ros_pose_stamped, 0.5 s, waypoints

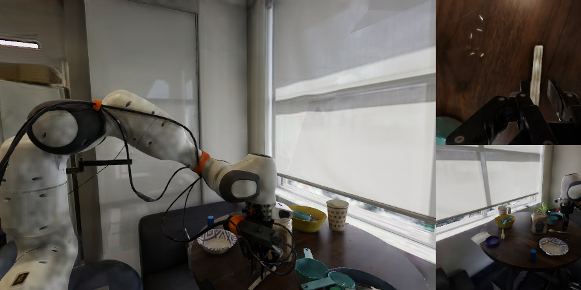R 518 -92 35, -2 0 -100, -40 92 1, 28. Camera 154 -572 460, 44 89 -8, 90 -44 -1
pose: {position: {x: 0.5175, y: -0.0923, z: 0.0353}, orientation: {x: 0.206, y: -0.978, z: -0.004, w: 0.011}}
gripper: {position: 0.0276}

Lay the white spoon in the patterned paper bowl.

pose: {position: {x: 0.5152, y: -0.0903, z: 0.0142}, orientation: {x: 0.198, y: -0.980, z: -0.001, w: 0.002}}
gripper: {position: 0.0270}
